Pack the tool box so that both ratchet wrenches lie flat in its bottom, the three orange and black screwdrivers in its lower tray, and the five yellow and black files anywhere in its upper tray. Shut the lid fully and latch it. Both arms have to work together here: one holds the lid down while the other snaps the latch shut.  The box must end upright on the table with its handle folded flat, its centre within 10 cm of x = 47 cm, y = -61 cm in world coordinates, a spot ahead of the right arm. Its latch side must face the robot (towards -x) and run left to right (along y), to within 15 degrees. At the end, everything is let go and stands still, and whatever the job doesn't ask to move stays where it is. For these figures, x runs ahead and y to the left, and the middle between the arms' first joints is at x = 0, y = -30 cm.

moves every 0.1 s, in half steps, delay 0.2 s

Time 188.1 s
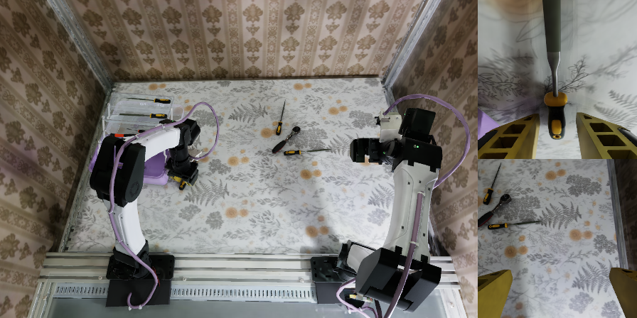C561 R586685356502582557600499498093 L441739358494598481593499464032

L504512513506498497500
L504512513506498497500
L504512513506498497500
L504512513506498497500
L504512513504498499500
L504512513506498497500
L504512513506498497500
L504512513506498497468
L504512513506498497468
L504512513504498499484
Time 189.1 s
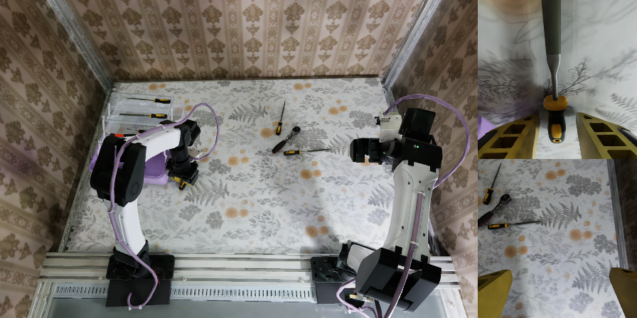C561 R586685356502582557600499498093 L441739358494598481593499464024

L503512511504498499485
L503512511504498499485
L503512511
L504512513
L504512510
L503512511
L503512511
L504512510
L503512511
L503512511
L503494506
L499478501
L497446506507504496490
L493416510510512493490
L487374518517524489490
L485342527523532486490
L479326533525540486490
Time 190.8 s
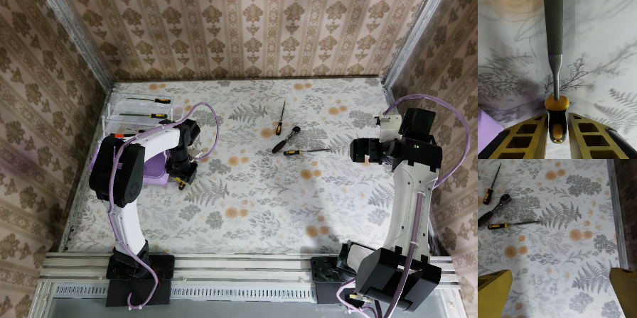C561 R586685356502582557600499498093 L441736358494598482592499461016

L470326527524544490490
L463338520521546493490
L459346516520548497490
L446368529523550500490
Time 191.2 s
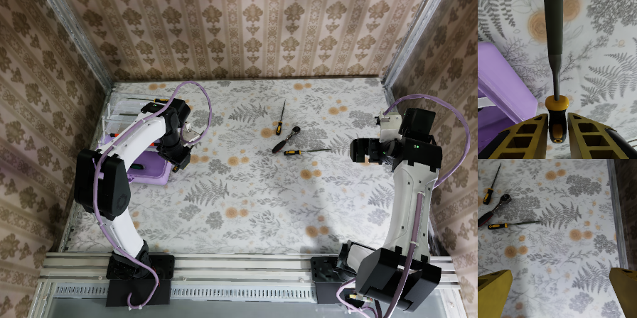C561 R586685356502582557600499498093 L440715365499600496583499444016

L435386543525550503490
L428416553524546504490
L428438558524544507490
L435456560521540507490
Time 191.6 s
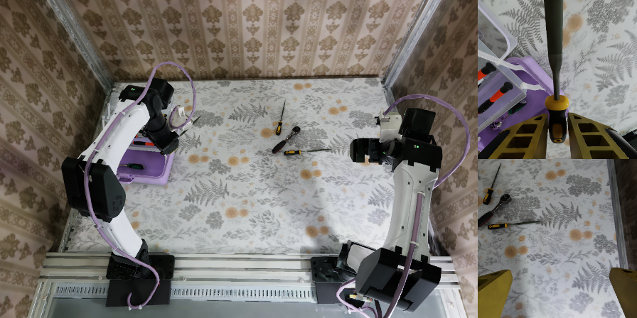C561 R586685356502582557600499498093 L433700372501600507569504427016

L438470565520540508490
L438476580523538508490
L438474585526536508490
L438470591530534510490
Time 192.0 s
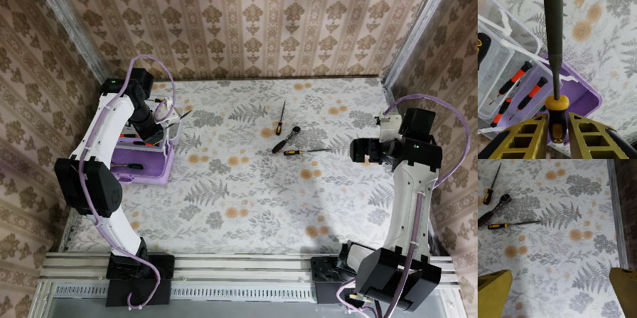C561 R586685356502582557600499498093 L423696379500599512554511416016

L438466594531536511490
L438466591530534513490
L437466592530534515490
L436466594530534515490
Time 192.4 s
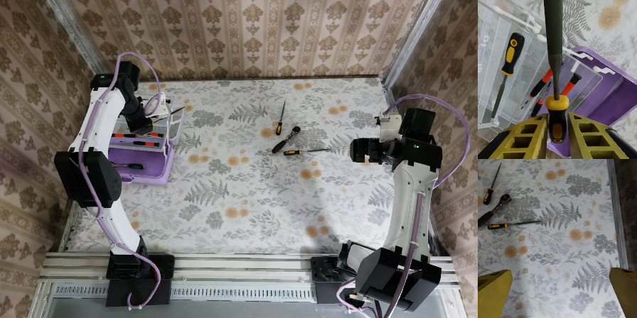C561 R586685356502582557600499498093 L415697390498598520539519410016

L436464591528532517490
L434464592530530518490
L431462592528530520490
L433462588527530521490
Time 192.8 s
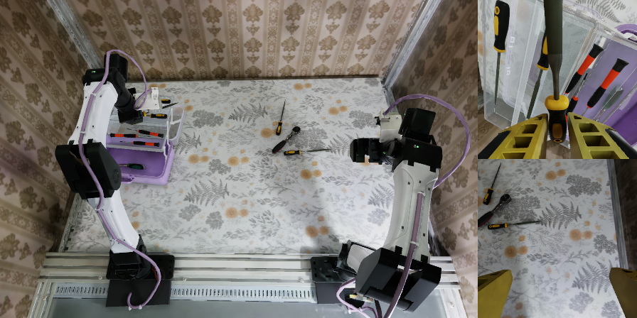C561 R586685356502582557600499498093 L406697401496596528523528407016

L430464591527530521490
L430466588527530524490
L437468578524526521490
L445482570520522520490
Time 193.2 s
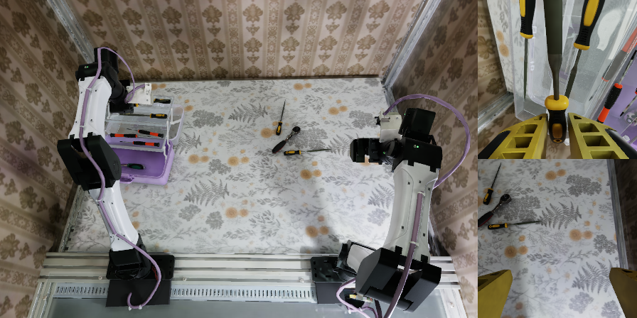C561 R586685356502582557600499498093 L398697413493593535507536407016

L454490561517516517490
L461494551517512514490
L468496541514508508490
L472492534513504507490
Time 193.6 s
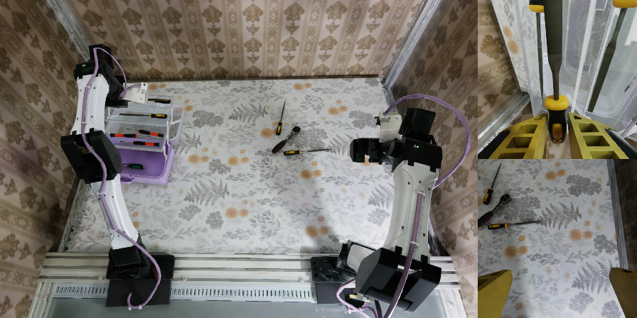C561 R586685356502582557600499498093 L392700421490591539493539408016

L478494528513500504490
L479494527513498504490
L479490524513498504490
L480492520511498503490
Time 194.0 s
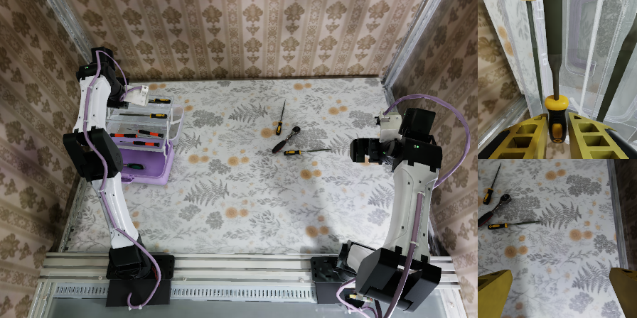C561 R586685356502582557600499498093 L391704423490591540490539408016

L483498517507498501490
L482502516507498501490
L483504517507498501490
L483496517507498501490
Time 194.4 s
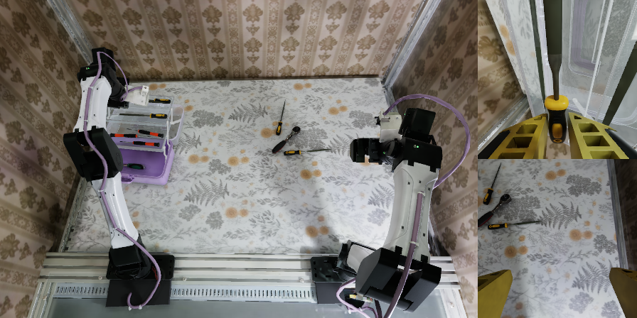C561 R586685356502582557600499498093 L390705425490591540489539409016

L482490516509498503490
L483490514507498501490
L483490511507496501490
L483490511507496501490
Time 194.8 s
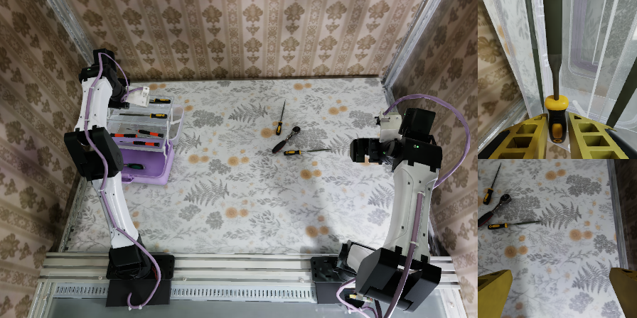C561 R586685356502582557600499498093 L390707425489591541489539409016

L483490511507496501490
L483490511507496501490
L483490511507496501490
L485490510507496501490
L486490509506498500490
L492490506
L497492506
L500490506
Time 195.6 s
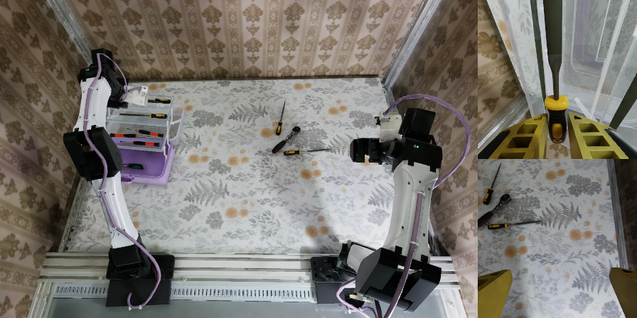C561 R586685356502582557600499498093 L388706426489590542490541409016

L500490506
L499490504
L500490506
L499490504
L500490506
L500490506
L500490506
L499490504
L500490506
L499490504
L499490504
L499490504
L499490504503500500514
L499490504503500500507
L499490504503500500505
L499496499
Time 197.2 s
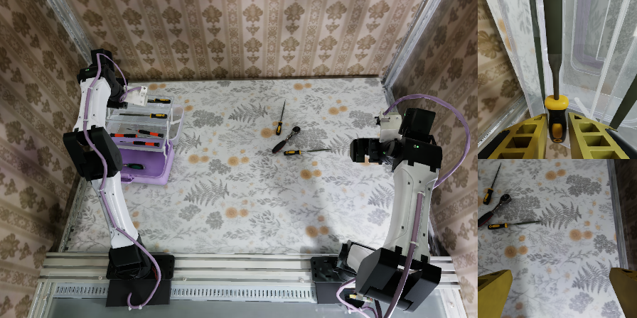C561 R586685356502582557600499498093 L388706426488590543490541410021

L500496497
L499494499
L499494499
L499494499
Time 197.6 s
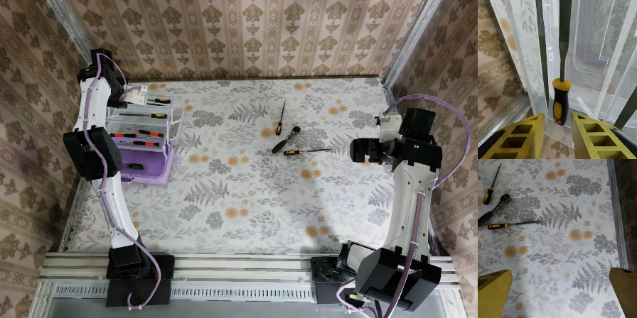C561 R586685356502582557600499498093 L388706427488590543490542410023

L499494499
L500482497503500500500
L499470496
L499440490510500501500
L499412487514500503500
L503394472517494500500
L510372459523490497500
L524376436524480487500
L533398423523470480500
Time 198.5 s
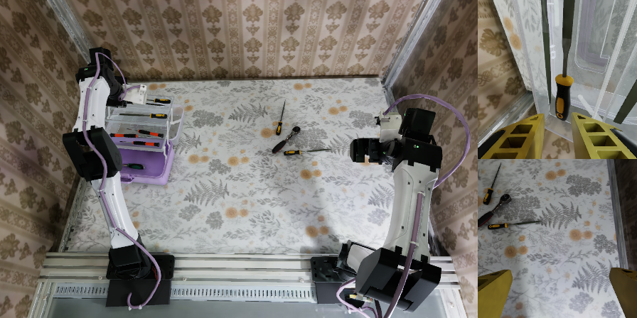C561 R586685356502582557600499498093 L388703426488589545490544411023

L545430421521462473500
L550450426521458467500
L555460428522456463500
L562456432524456462500
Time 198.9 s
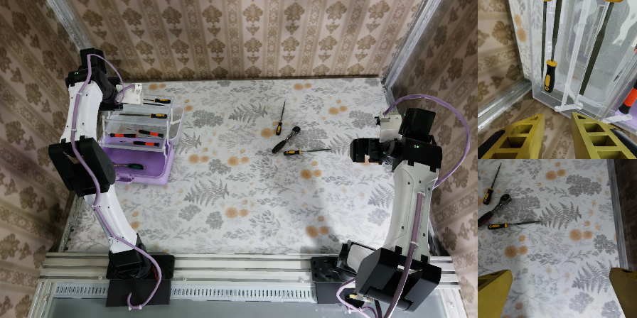C561 R586685356502582557600499498093 L390694413488588547506548412023

L566450433525456460500
L567448435525456460500
L569456433524456459500
L567466432522456457500
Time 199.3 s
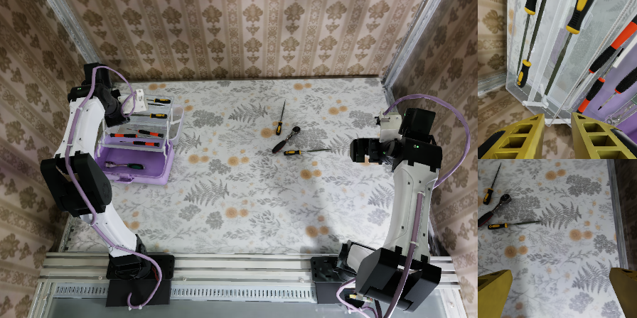C561 R586685356502582557600499498093 L396694400490588547532547418023

L565482432521456456500
L562494435520456455500
L560504439520456455500
L562508443520458455500
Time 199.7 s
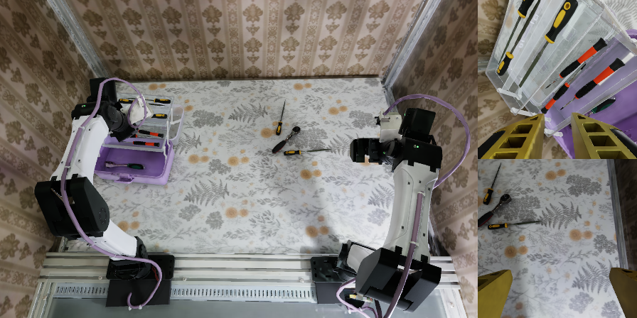C561 R586685356502582557600499498093 L404695387493587549557544430023

L549494467518470465500
L549494467518470465500
L551498463518466462500
L545498466517474469500
